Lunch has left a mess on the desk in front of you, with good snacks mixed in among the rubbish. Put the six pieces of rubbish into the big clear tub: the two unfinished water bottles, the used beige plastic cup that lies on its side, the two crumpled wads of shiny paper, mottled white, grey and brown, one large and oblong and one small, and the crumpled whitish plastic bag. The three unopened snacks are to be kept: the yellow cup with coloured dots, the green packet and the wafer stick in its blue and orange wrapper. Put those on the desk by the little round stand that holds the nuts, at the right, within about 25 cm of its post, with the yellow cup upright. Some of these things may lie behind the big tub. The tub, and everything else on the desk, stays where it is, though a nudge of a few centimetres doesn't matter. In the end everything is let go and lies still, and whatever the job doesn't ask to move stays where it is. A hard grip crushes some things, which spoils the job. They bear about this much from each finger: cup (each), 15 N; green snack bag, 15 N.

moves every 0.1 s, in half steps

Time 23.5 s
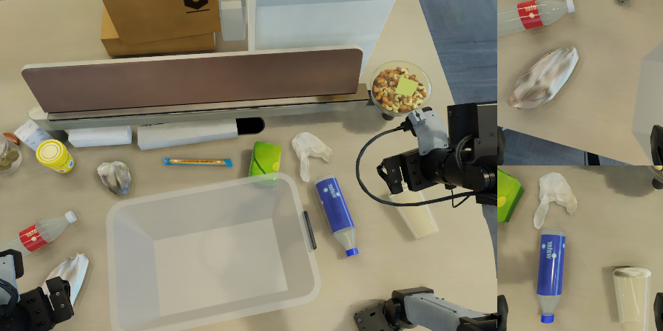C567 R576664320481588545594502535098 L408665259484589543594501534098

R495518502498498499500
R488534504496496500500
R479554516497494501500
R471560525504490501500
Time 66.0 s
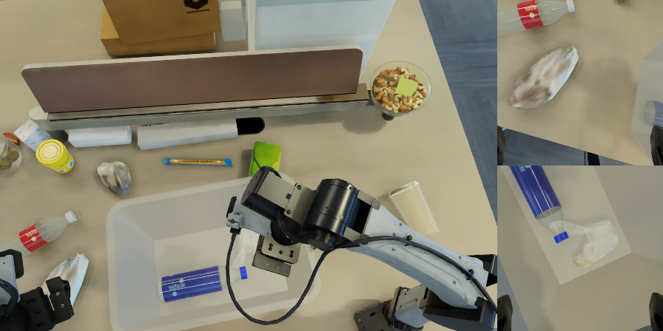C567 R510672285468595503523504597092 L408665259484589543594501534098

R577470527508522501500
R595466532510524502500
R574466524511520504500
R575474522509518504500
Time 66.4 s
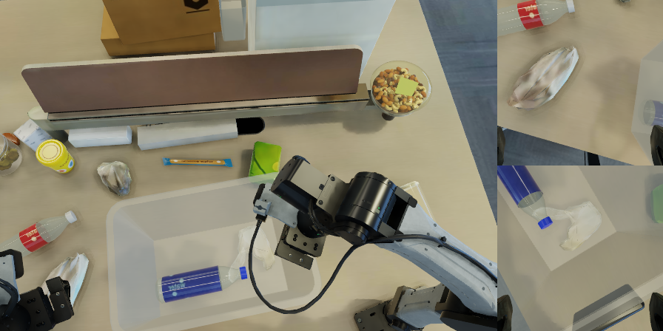C567 R521669289469595508533503594093 L408665259484589543594501534098

R583484523506520500500
R596488528505524498500
R572484519508516501500
R573490517508514501500
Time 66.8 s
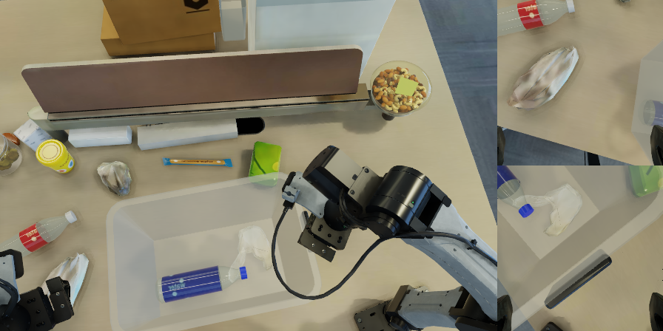C567 R532668292472595511545503589093 L408665259484589543594501534098

R581502518507514498500
R593506521505518498500
R569498511506510500500
R567504511506510500500
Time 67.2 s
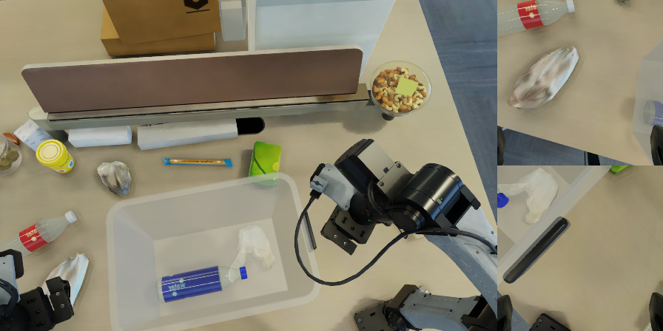C567 R544670296475596515555502584093 L408665259484589543594501534098

R574514513504512500500
R585518518503514499500
R558508510506508502500
R555510508506506502500
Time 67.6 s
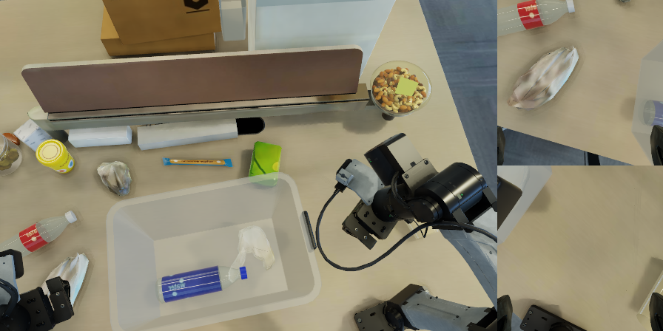C567 R556674298479597515563501578093 L408665259484589543594501534098

R560518510504508501500
R573526515504512500500
R550516510506504500500
R550516509504504501500
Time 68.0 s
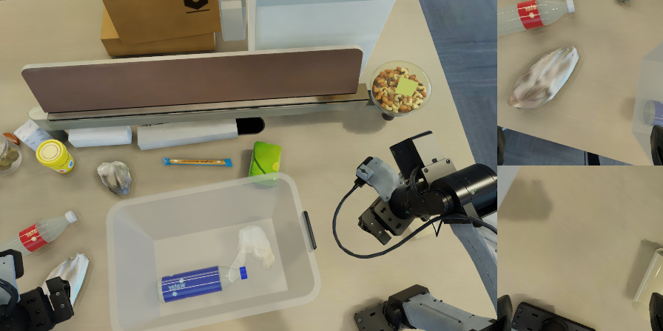C567 R567679301482597515571502571093 L408665259484589543594501534098

R558522511504506501500
R572530513504510500500
R548520508506504500500
R547520507504504500500
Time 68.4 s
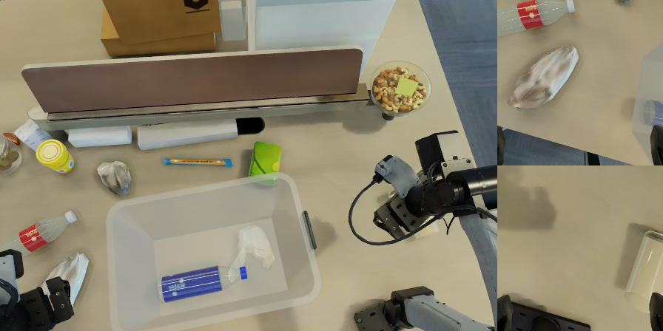C567 R576684303484598515576503564093 L408665259484589543594501534098

R554524510504506500500
R570532512503512499500
R548522508504504500500
R548524510503504499500
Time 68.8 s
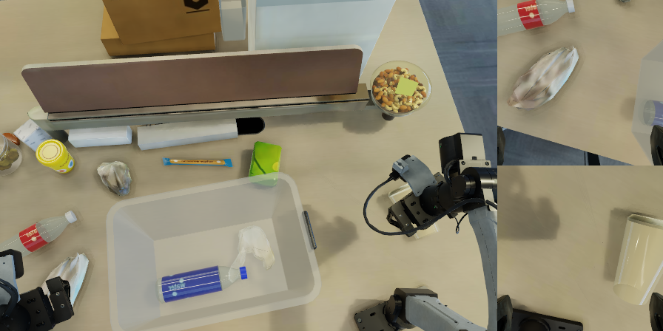C567 R586689305486598515582503557093 L408665259484589543594501534098

R553530512503506499500
R567540515499512497500
R548530510499506497500
R548532510499506497500
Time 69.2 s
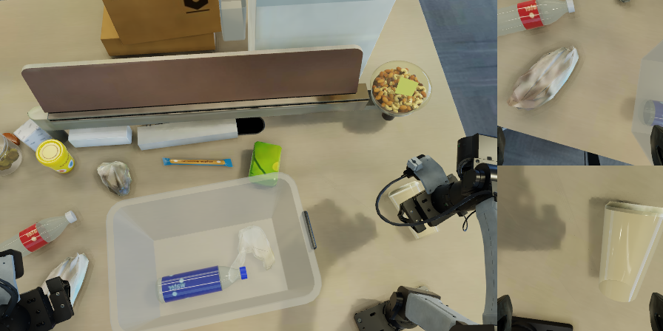C567 R595695307488598515587503550093 L408665259484589543594501534098

R558536511500508496500
R566542512498512495500
R551534507497508497500
R538532506498504495500
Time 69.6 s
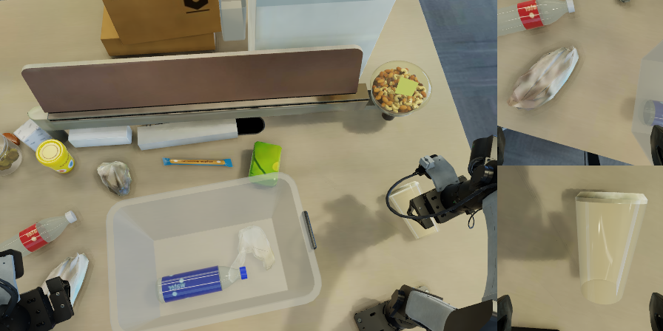C567 R603700309489598515590504543093 L408665259484589543594501534098

R531532508500502496500
R530534505500502496500
R527530502500502496500
R523524500
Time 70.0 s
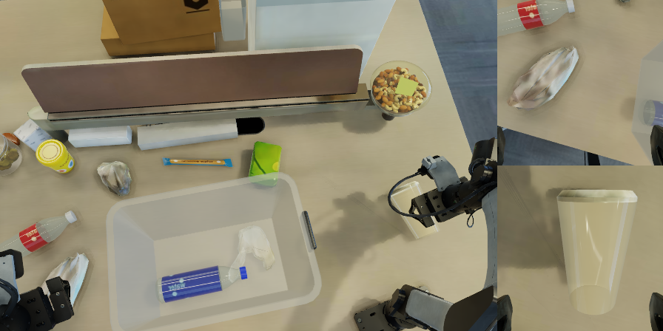C567 R607706311490598515592503540093 L408665259484589543594501534098

R521518502500500496500
R521518502500502496500
R519516501
R520518499
